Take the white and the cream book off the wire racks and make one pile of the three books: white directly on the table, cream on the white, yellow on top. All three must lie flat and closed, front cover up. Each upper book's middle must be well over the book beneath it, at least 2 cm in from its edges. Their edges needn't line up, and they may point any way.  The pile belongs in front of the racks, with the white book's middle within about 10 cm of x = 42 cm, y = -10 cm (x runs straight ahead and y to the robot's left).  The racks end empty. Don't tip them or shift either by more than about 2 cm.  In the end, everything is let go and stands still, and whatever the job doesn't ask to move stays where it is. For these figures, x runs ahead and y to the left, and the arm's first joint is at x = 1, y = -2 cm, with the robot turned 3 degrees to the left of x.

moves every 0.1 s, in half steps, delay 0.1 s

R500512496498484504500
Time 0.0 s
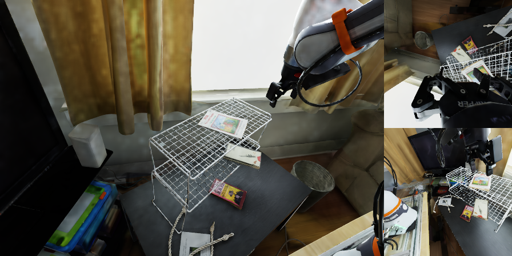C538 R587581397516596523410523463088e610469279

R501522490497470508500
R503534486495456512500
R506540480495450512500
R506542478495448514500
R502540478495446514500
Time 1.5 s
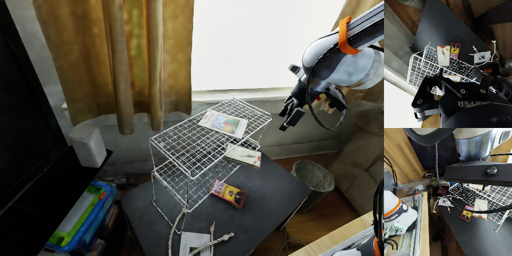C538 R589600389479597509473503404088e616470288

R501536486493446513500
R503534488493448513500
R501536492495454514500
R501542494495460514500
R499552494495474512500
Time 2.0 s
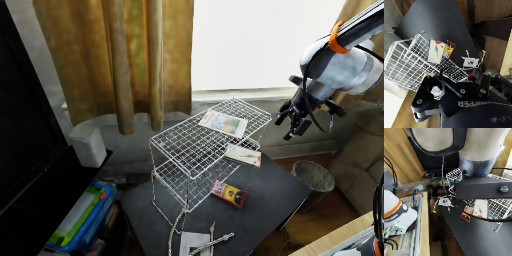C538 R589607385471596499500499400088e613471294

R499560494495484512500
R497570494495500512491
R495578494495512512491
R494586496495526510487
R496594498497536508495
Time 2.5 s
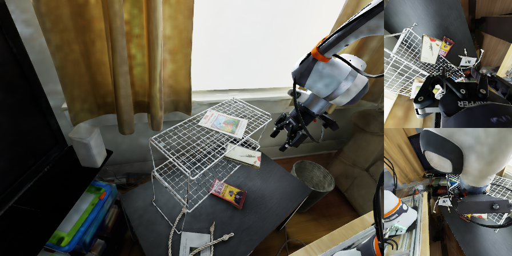C538 R588619382463593494502495400078e606473305

R500570502500526504500
R500574500500530504495
R500576502500536504494
R501558506502528504495
R504568504500530504494
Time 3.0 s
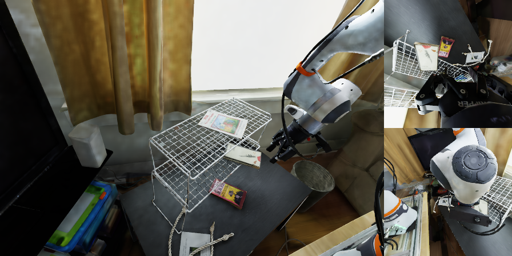C538 R586635379457590501478491403068e597479316

R501576506499536506494
R503560508502530504495
R506572504500532504494
R502580504500538504494
R501562506502530504500
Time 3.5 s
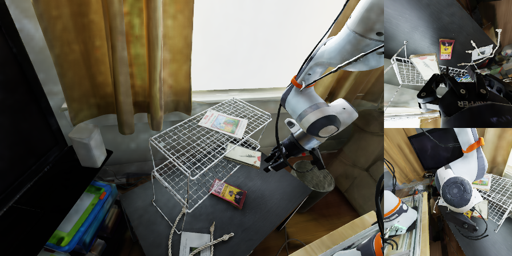C538 R585645378455589509460489409057e591485325

R500572502500530504495
R498578504499536508495
R495562508501528508500
R496572506501530510500
R493580509503534512500
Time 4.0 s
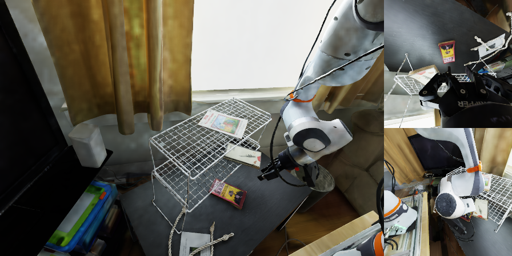C538 R584658376455588517441486420050e586494334

R493568511503528510500
R491578509505528512495
R487584513507530517495e471586554
R487576515507528515500e470580544
R487584513507526515500
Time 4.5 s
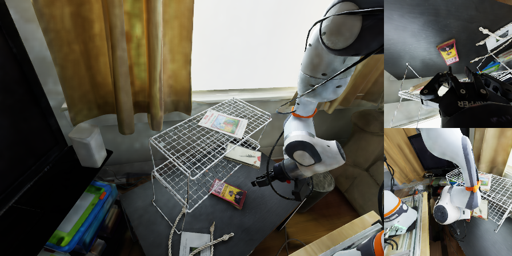C538 R581671377452583528428480434045e583505342

R485590515509528517500
R483582515509524517500
R479588516511522515500e467606533
R476584520513520515500e466606527
R474580520515516513500
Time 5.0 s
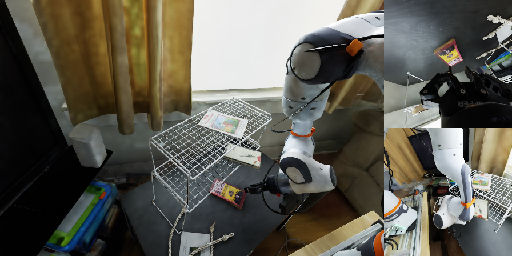C538 R576686379448575541419474447045e578522349

R481558512509510507500
R483550513510506505500
R483538517512504503500e476552500
R482530519514502503500e474548498
R483528513512502503500
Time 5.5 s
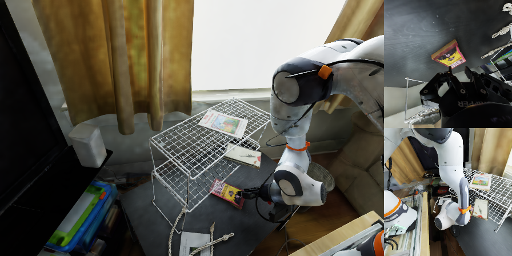C538 R572695381447570547418472450045e573535351

R487526509510500501500
R493524509508500501500
R495520512508502501500
R495518512510502501500e488528497
R493518509510502501500e488528497
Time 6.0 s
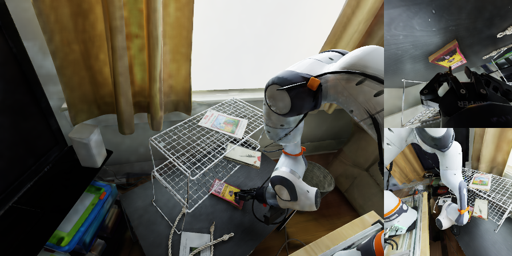C538 R569699382446567550418472449045e570541351

R494516503508500499500
R498512502
R500506502
R504500504
R504498504
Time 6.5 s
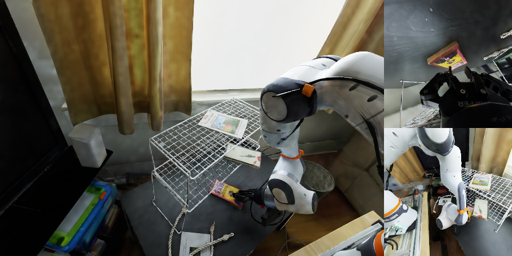C538 R568701382445566551419473449045e569543350

R506498502
R504498502
hold
hold
hold
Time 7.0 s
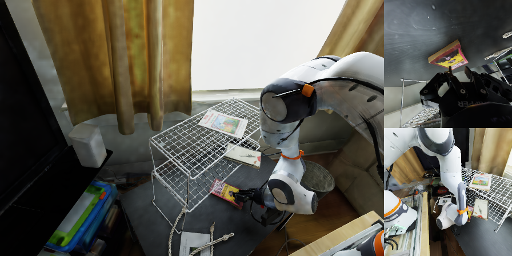C538 R568701383446566552418475448045e569544350

hold
R503510516512494503500
R503520534524486506500
R506532549528482506500
R511542557530482506500
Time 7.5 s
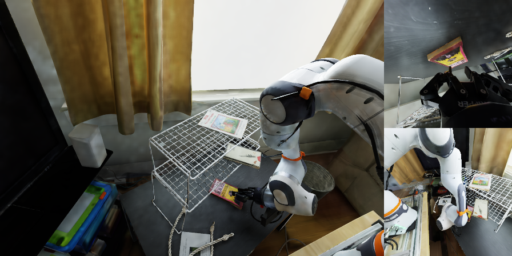C538 R568701386442560556421478442045e569548351

R509540559522484506500
R505536559514486505500e512566503
R501528558506490502500e508546501
R495522558502492502500
R493522540494492499500
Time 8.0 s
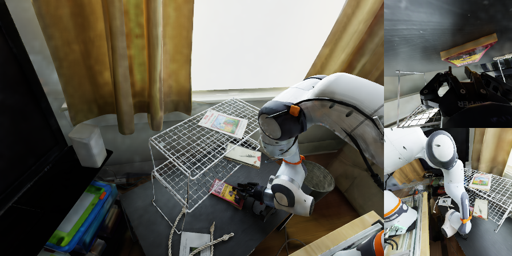C538 R570706396439552560425484436045e572557352

R492526521488494497500
R495530508482494495500
R496532500481494492500
R496526498484494495500
R496520498486494497500
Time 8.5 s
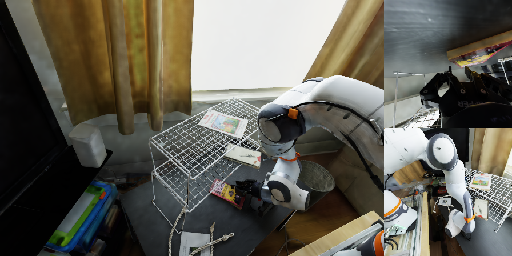C538 R570708401439555557425485435045e572559352

R491518489488496499500
R486520481488496499500
R486520471488494499500
R489518463488494497500
R494514457488492497500
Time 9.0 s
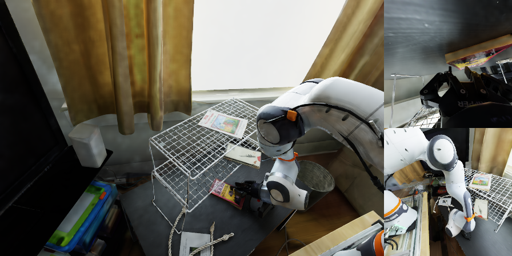C538 R569710399439556556426485434045e571560352

R498510452488490497500
R500504448490490497500
R501502444490488497500
R501502438490486497500
R502502432490484495500
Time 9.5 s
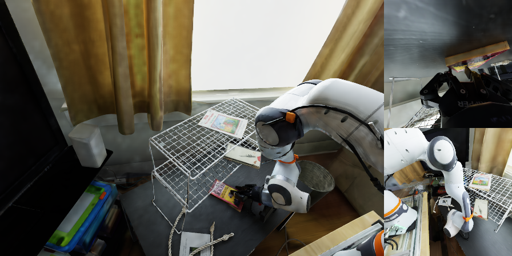C538 R569711394438557553428484433045e570560351

R500502430490484495500
R500502428490484495500e468498479
R498502426491484493500e462498477
R498500428491484493500
R497500442492486495500
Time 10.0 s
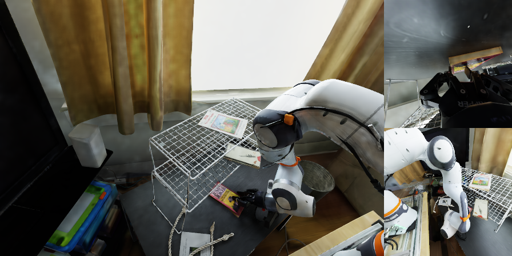C538 R570711385436560548431483429045e567560349

R497500460494490498500
R500500474494492498500
R502476482500494504500e489492493
R501452484505496510500
R501456484505496508500
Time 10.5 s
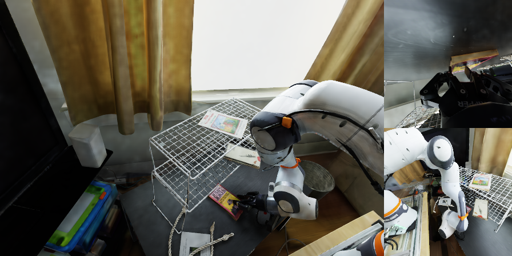C538 R569710380434559546434483427045e565560348

R503468486
R501478492
R496482496
R496484500
R496484498
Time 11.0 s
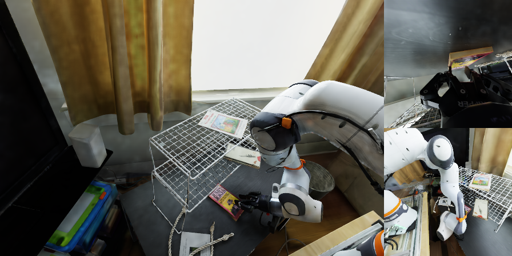C538 R570707379432556547435483426045e565560348

R496486498
R496490496
R498494496
hold
hold
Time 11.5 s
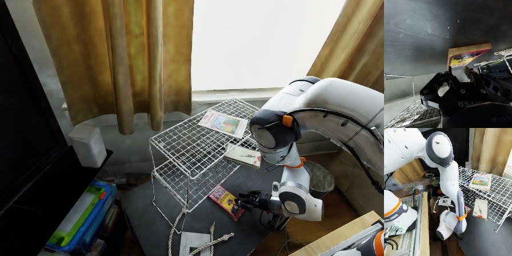C538 R569705379432556547435483426045e564558347

R502504500
R500504500
R500504502
R500504502
R500504502
R500504502
R500504502
R476500518500506500482
R451494532500508498482
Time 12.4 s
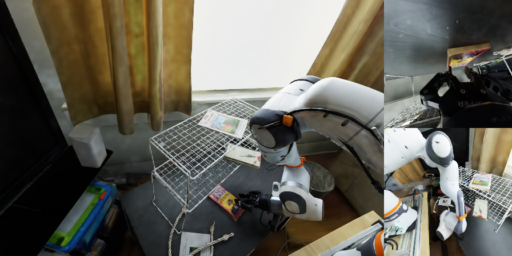C538 R569705378432557546435483426043e564557347

R443492537502510498485
R426490546502512496483
R420492547502512496488e464470475
R439496537502510496488e470480477
R439502535502510496488
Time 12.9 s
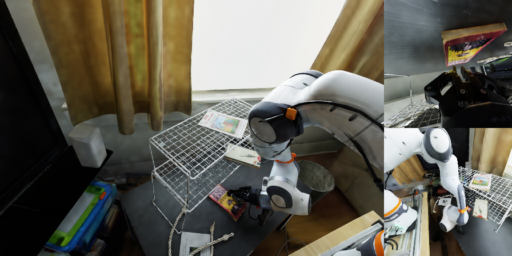C538 R557703386434557549432484428014e561553345

R441510535502510496495
R434518541502510498492
R430520544502508498500
R428524544500508498493
R430526542500508498500
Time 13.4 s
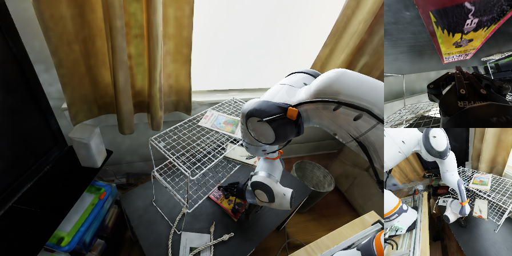C538 R547704392436557552430485430005e558551343

R441532535500506498500
R451538528502506500500
R470546518
R483556509
R508550495492510499498
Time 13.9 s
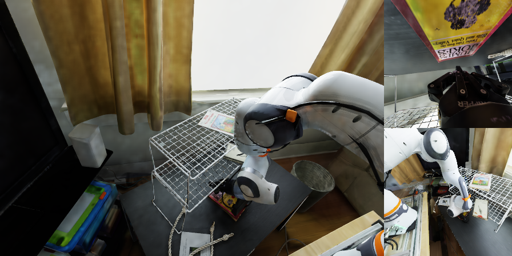C538 R536706398437557553429485431002e557553342

R527540484484516501498
R540526477478522502498
R544516474476522504498
R545510466473522506498e538480531
R554510456470522503498e543472534
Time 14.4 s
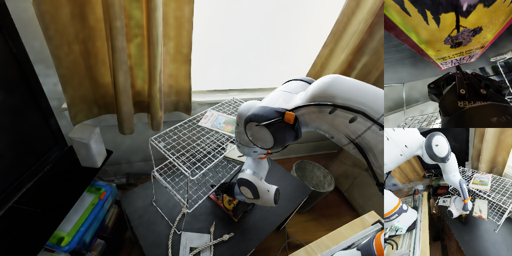C538 R541710397441561552424478439002e559555344

R560510451468524501498
R563512445466524501498
R561512441466526501498
R559512439466526499498e551474532
R556514436466526499498e553474533
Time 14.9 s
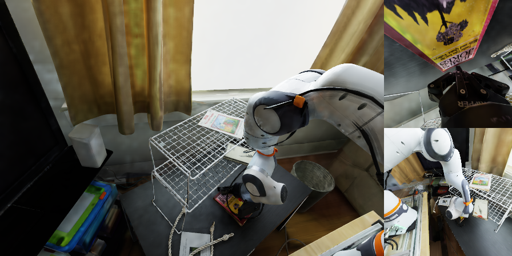C538 R550710393446568549417466456002e565550349

R558514437464526499498
R557512439464526501498
R555512438466526501498
R551510438468524501498
R547510438468524499498
